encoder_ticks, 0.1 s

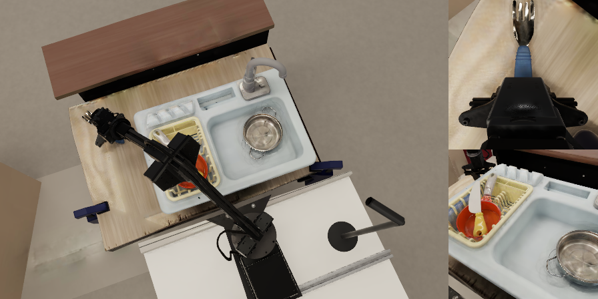R joints 31 43 -12 3 48 -2, 386 228 -5, 14 9 -99, 52 -86 -1, 22. Camera -36 81 1001, 26 -10 -96, -38 -92 0
2397,2540,1915,2080,2591,2026,22

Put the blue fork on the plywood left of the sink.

2399,2544,1912,2083,2583,2022,0
